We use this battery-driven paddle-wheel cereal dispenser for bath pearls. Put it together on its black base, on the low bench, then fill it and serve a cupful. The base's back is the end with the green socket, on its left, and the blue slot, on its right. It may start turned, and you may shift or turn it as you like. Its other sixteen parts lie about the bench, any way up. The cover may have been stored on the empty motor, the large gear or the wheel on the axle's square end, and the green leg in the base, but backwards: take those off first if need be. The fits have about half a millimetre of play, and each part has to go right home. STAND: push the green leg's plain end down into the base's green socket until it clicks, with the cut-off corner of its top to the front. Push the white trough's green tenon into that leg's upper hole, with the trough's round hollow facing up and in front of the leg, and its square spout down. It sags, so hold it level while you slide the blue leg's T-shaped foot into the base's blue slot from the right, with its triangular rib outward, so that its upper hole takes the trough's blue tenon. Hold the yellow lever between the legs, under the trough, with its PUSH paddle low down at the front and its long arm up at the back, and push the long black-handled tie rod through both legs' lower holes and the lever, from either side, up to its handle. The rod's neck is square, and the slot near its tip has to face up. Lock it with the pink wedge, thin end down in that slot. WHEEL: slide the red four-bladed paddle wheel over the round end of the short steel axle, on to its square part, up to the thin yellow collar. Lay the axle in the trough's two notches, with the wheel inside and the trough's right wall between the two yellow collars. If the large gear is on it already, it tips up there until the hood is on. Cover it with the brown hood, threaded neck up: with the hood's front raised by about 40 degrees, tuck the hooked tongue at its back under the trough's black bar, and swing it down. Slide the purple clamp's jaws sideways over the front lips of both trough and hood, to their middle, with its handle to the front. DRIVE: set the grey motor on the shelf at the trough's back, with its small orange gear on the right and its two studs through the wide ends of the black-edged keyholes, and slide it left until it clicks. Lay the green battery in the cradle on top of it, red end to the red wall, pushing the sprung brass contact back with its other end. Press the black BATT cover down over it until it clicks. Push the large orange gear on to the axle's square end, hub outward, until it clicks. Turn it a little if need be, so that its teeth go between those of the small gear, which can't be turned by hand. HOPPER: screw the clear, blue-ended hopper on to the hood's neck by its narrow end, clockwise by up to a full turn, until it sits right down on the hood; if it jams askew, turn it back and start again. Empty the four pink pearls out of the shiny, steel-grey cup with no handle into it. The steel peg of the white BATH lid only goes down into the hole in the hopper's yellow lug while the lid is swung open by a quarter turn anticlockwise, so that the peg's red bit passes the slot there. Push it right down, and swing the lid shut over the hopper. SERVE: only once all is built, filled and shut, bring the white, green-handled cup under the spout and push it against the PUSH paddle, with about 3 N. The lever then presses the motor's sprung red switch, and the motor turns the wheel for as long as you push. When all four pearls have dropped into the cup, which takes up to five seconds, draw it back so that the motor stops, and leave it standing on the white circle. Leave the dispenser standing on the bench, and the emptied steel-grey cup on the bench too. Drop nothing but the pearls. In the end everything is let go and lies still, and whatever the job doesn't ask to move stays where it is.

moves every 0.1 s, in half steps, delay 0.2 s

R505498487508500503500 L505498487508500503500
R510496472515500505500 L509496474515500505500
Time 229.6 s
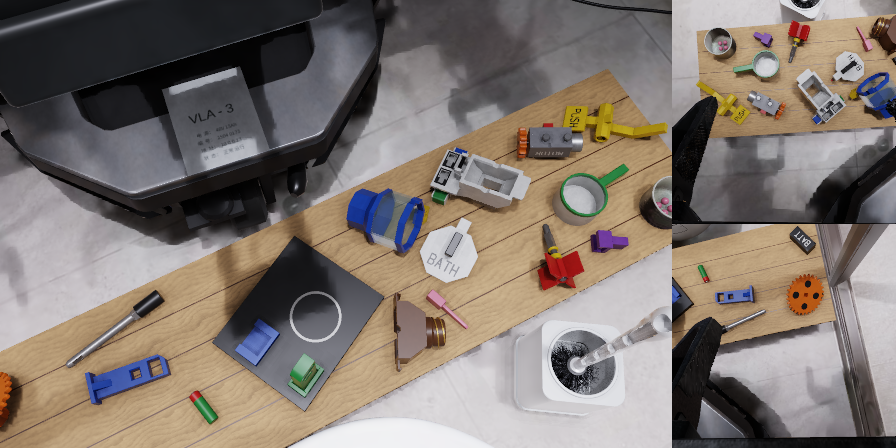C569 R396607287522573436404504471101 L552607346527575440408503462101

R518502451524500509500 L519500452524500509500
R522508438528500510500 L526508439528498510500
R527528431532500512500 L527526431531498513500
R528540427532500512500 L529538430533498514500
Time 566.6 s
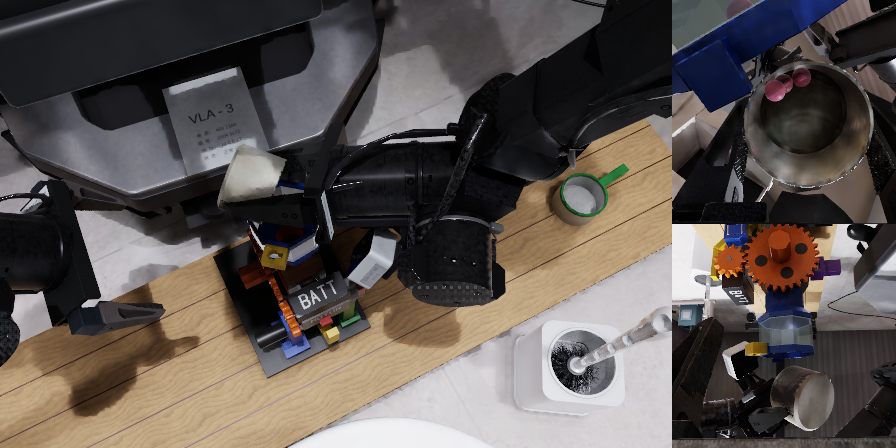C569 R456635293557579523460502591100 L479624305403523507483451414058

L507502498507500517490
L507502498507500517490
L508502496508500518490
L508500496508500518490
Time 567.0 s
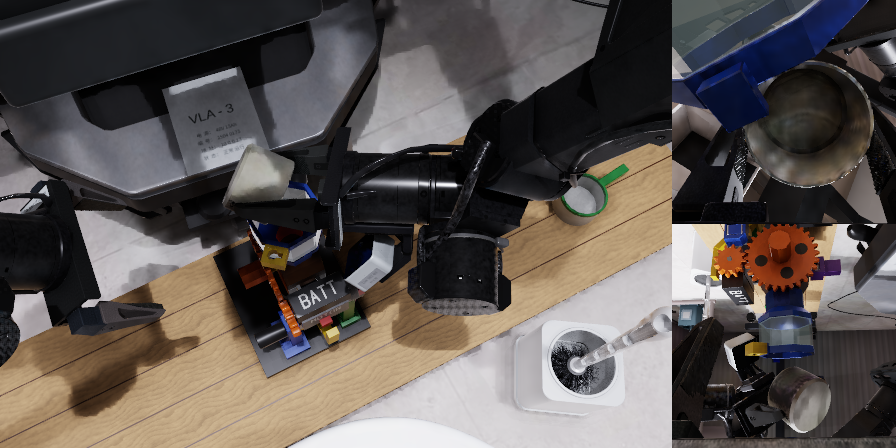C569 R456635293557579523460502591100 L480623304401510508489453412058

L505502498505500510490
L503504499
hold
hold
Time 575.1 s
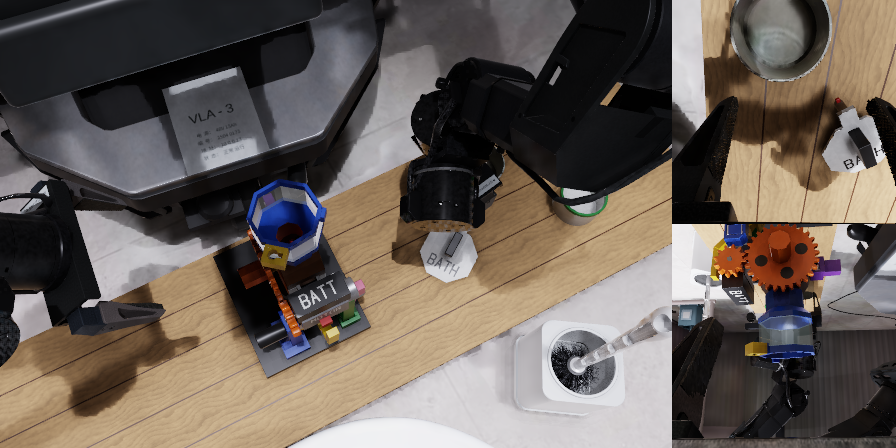C569 R456635293556579523460502591100 L537678329526596512558495418075

L495482424478448526500
L498494440482462519500
L502506458488476510500
L504512482496488505500
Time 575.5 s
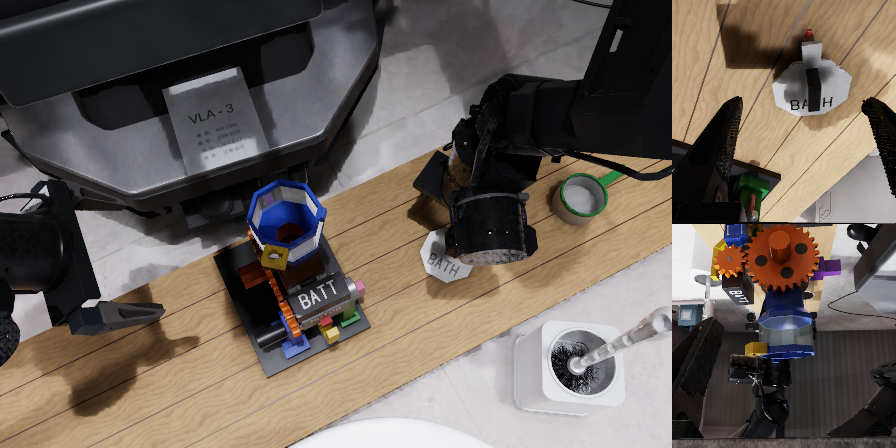C569 R456635293556579523460502591100 L534675316504600504583499444071

L506514494
L507510498
L504506499
L504502499
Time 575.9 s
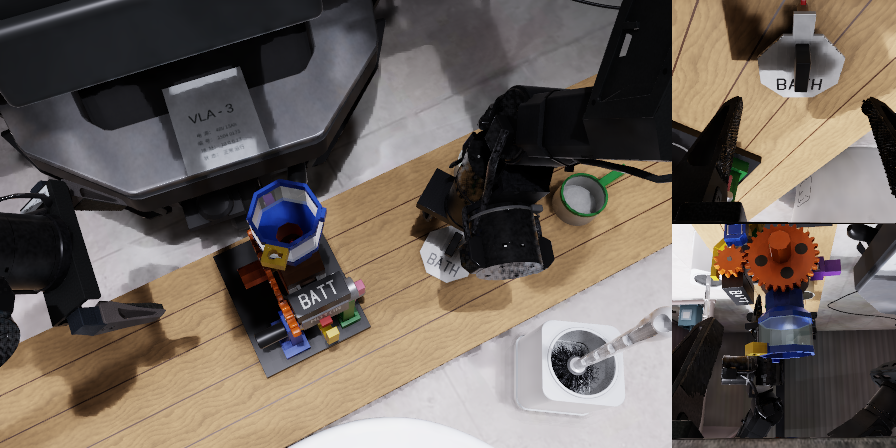C569 R456635293556579523460502591100 L534676313500600501587501451071

L505502498
L505502498
L505502498
L503502499
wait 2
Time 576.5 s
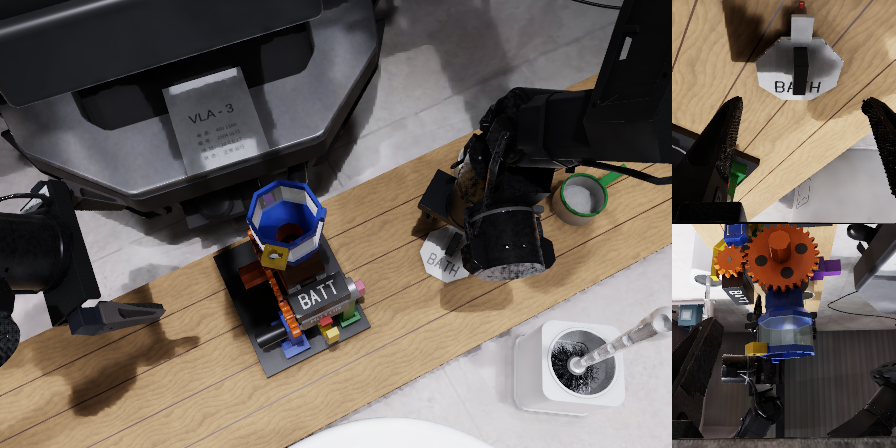C569 R456635293556579523460502591100 L535677313500600501587500451071

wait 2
L502516501498500499465
L502530501498500499465
L501534504502500501479
L501520503
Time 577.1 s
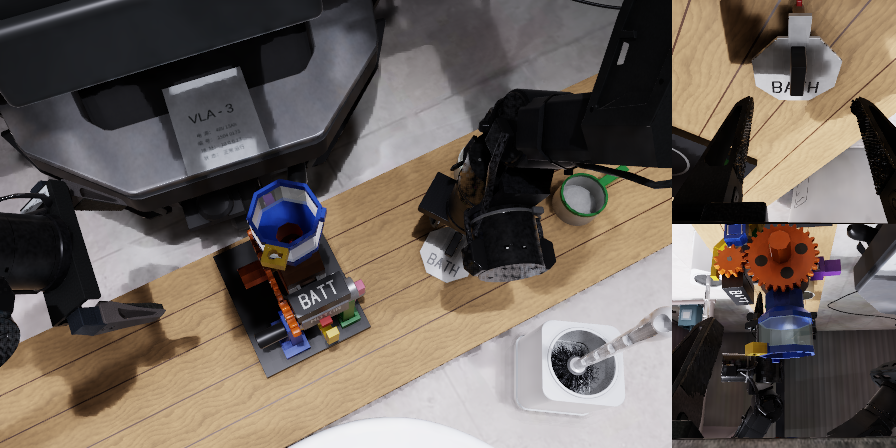C569 R456635293556579523460502591100 L535678312500600500587500451049

L501514498
L501514498
L499518502
L499516502
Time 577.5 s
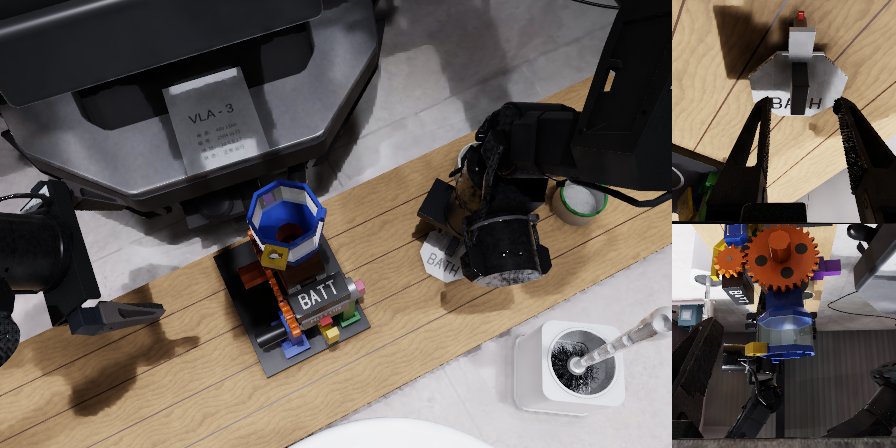C569 R456635293556579523460502591100 L535683313500600501587500452037

L500512500
L500510500
L500512500
L500510500500502500463
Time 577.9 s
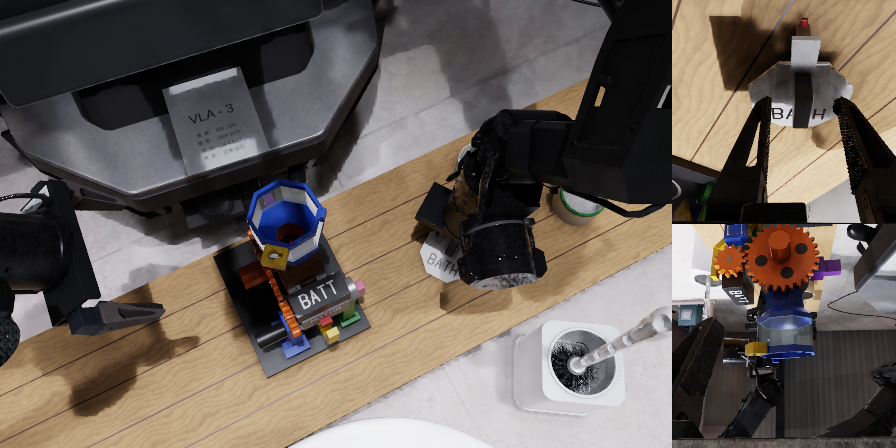C569 R456635293556579523460502591100 L535685313500600501587501452037

L500504500500502500463
L501500498498500499477
L501500498498500499492
L500500500500500500492
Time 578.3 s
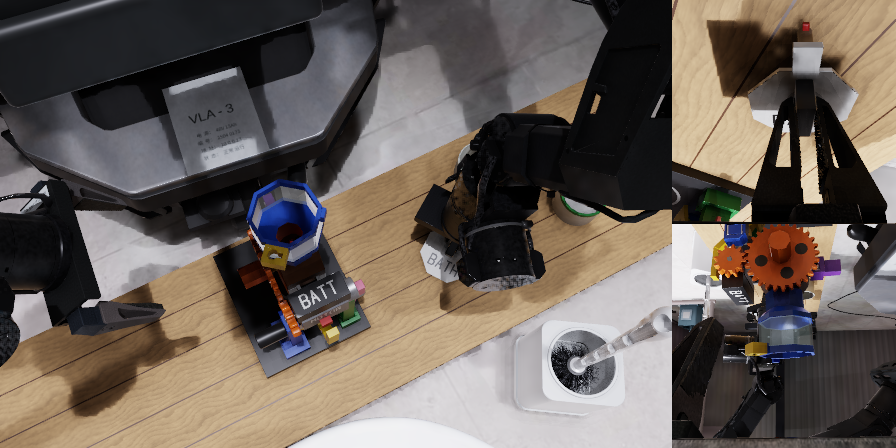C569 R456635293556579523460502591100 L535687313500600501587501451009

L499500502502500501492
hold
hold
hold
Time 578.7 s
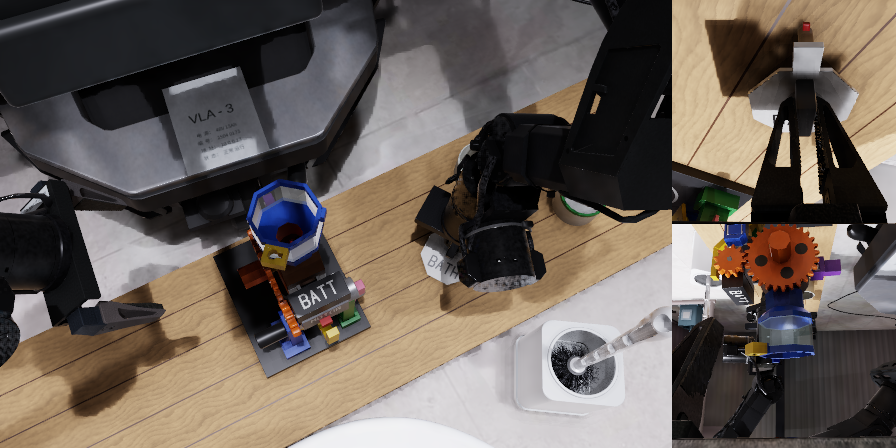C569 R456635293556579523460502591100 L535687312500600500587500451009

hold
L499480502
L499462504
L498424499
L496396494
L486382469497512503492
